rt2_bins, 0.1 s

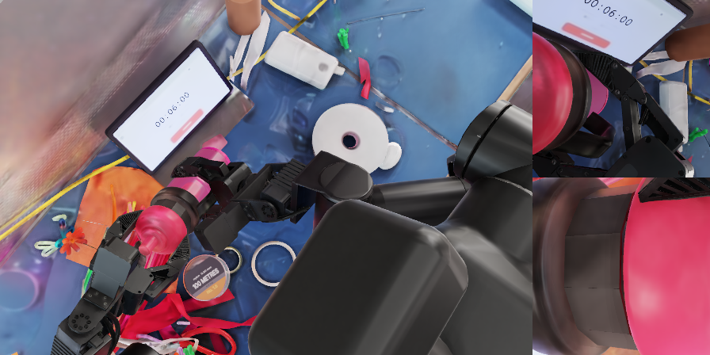R 354 -19 139, 61 34 -72, 79 -32 52, 75. L 331 53 221, 15 -72 -68, -98 -18 -4, 78. Camera 146 16 1214, 10 -13 -99, -78 -62 0

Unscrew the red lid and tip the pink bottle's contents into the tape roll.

0 128 128 128 128 128 128 118 128 131 130 128 128 128 105
